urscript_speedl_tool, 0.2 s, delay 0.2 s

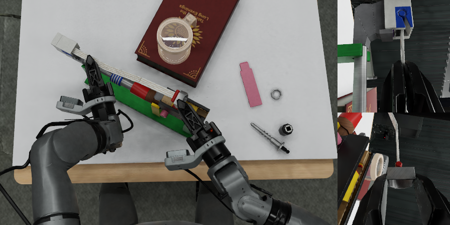R 26 732 147, -53 18 83, -17 -98 10, 28. L -171 797 263, -28 -2 96, 4 -100 -1, 2. Camera 952, 0 98 18, 100 0 0

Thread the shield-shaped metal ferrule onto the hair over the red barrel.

speedl(in_tool([0.006, 0.007, -0.006, -0.02, 0.00, -0.01]), a=5) # right
rq_move(255) # right
speedl(in_tool([0.000, 0.000, 0.000, 0.00, 0.00, 0.00]), a=5) # left
rq_move(255) # left
